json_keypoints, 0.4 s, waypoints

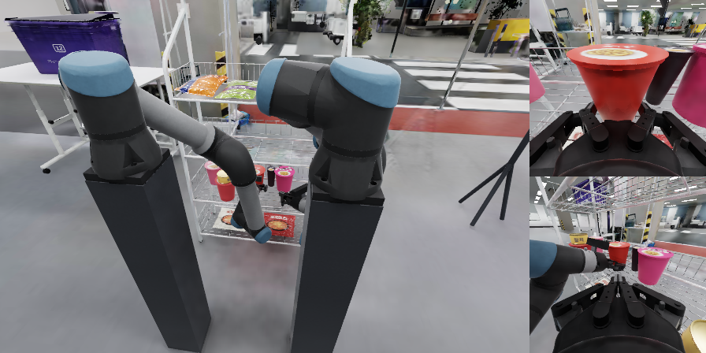R 483 -94 -430, 69 67 -27, 70 -72 0, 1. L 646 68 -511, 91 6 -41, 6 -100 -1, 77. Camera -466 -144 323, 82 12 -57, 14 -99 0
{"right": {"points": [399.6, -174.4, -398.4, 475.4, -86.4, -430.4, 490.2, -101.6, -430.4]}, "left": {"points": [536.6, 61.0, -462.0, 648.9, 19.9, -511.4, 642.7, 116.6, -510.9]}}

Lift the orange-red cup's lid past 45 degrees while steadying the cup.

{"right": {"points": [394.6, -133.6, -402.5, 470.7, -45.6, -433.5, 484.9, -60.2, -433.7]}, "left": {"points": [485.9, 69.3, -459.7, 594.3, 36.3, -508.5, 596.5, 93.7, -508.4]}}
